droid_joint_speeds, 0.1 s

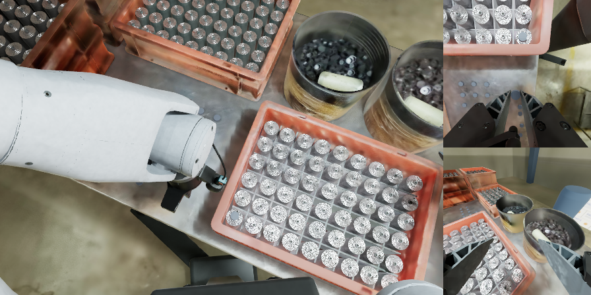R joints 13 57 -8 -127 55 30 49, 251 -413 278, 78 28 -56, 35 -94 1, 78. L joints -49 -77 52 -128 -73 28 -28, 252 65 152, -1 0 -100, -89 46 1, 17. Camera 102 7 793, 33 -2 -95, -8 -100 0

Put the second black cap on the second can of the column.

[0.00, 0.00, 0.00, 0.00, 0.00, 0.00, 0.00, 0.00, 0.18, -0.44, -0.50, 0.27, -0.43, 0.39, 0.17, 0.87]
